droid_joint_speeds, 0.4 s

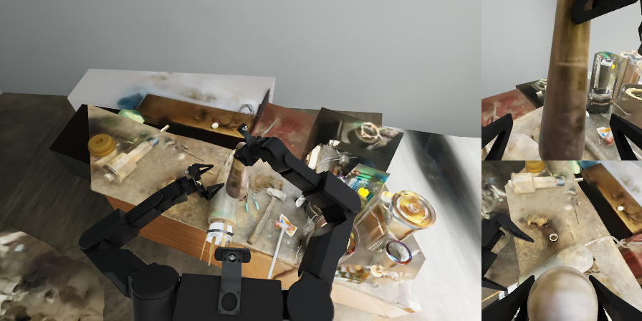R joints -88 25 58 -98 -83 -16 74, 494 6 443, 43 61 -66, 82 -58 0, 53. L joints 51 -52 -51 114 73 -6 -15, 448 100 343, 53 -85 0, -85 -53 0, 99. Camera -111 -26 1152, 62 3 -78, 7 -100 1

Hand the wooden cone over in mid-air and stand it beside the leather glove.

[0.00, 0.00, 0.00, 0.00, 0.00, 0.00, 0.00, 0.68, 0.00, 0.01, 0.00, -0.01, 0.00, 0.00, 0.00, 0.00]
